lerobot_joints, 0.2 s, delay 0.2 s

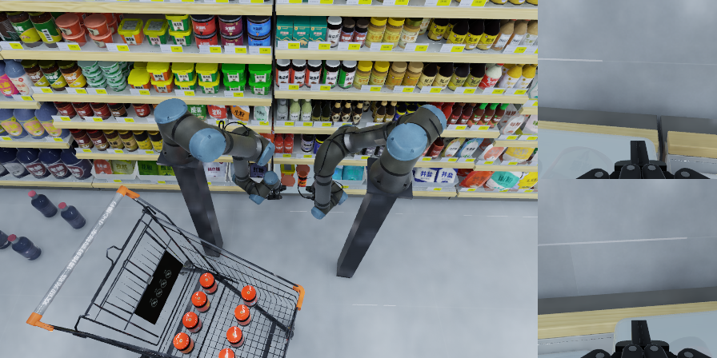R joints -34 -228 -49 23 80 -132, 380 -160 95, 28 14 -95, -14 98 11, 0. L joints 239 -228 -41 18 96 140, 349 64 97, 31 -7 -95, -14 98 -12, 0. Camera -821 -81 1951, 56 9 -83, 16 -99 0
{"right_j1.pos": -33.6, "right_j2.pos": -227.5, "right_j3.pos": -49.2, "right_j4.pos": 23.1, "right_j5.pos": 79.7, "right_j6.pos": -132.2, "right_grip.pos": 0, "left_j1.pos": 238.6, "left_j2.pos": -228.0, "left_j3.pos": -41.1, "left_j4.pos": 18.4, "left_j5.pos": 95.9, "left_j6.pos": 140.5, "left_grip.pos": 0}

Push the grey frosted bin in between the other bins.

{"right_j1.pos": -40.2, "right_j2.pos": -229.8, "right_j3.pos": -36.0, "right_j4.pos": 11.9, "right_j5.pos": 82.0, "right_j6.pos": -138.5, "right_grip.pos": 0, "left_j1.pos": 244.4, "left_j2.pos": -231.8, "left_j3.pos": -29.4, "left_j4.pos": 10.1, "left_j5.pos": 92.6, "left_j6.pos": 146.1, "left_grip.pos": 0}
